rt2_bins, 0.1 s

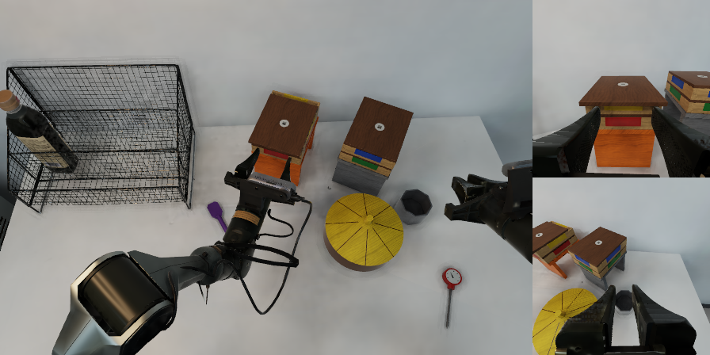R 312 -338 247, 84 9 -53, 11 -99 1, 21. L 433 -18 159, 92 -38 -1, -38 -92 -2, 60. Camera 25 15 792, 50 -3 -87, -5 -100 0

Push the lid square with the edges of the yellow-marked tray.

0 128 128 128 128 128 128 202 128 128 128 128 128 128 101
